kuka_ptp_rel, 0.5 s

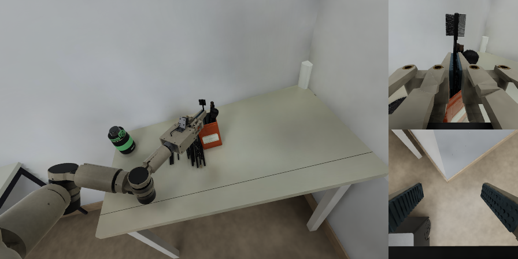R joints 117 -88 68 83 -11 -59 -154, 449 -434 -203, 41 -2 -91, -1 -100 2, 76. L joints 11 53 -1 -105 33 66 -101, 696 342 180, 99 -7 -16, -7 -100 0, 4. Base. Head 32 50. Camera 297 22 624, 51 49 -70, 47 -84 -25

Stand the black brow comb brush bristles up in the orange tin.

L: PTP_REL {A1 -0.40, A2 0.77, A3 0.62, A4 2.76, A5 -2.60, A6 -2.04, A7 -0.34}
L: GRIP(23.6)
